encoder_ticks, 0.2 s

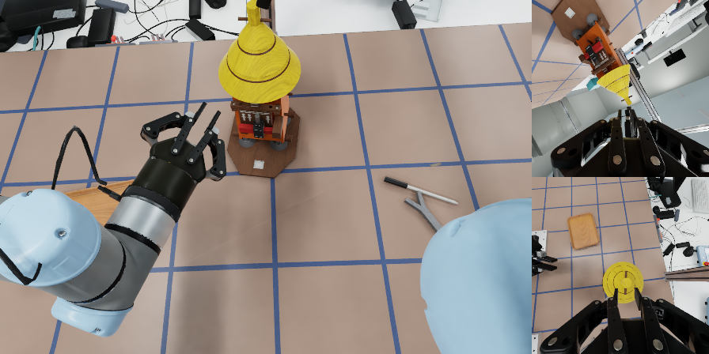R joints 103 -60 44 -83 -74 -71, 673 -10 422, 6 32 -95, 99 -11 2, 35. L joints -103 -77 -121 -169 -82 31, 480 87 364, 92 -37 -11, 37 78 49, 21. Camera 166 -19 798, 42 4 -91, -3 -100 -5
3216,1364,2550,1099,1210,1241,35,872,1174,675,130,1112,2401,21

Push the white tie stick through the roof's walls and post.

3213,1344,2581,1102,1185,1144,35,872,1174,675,130,1112,2401,21
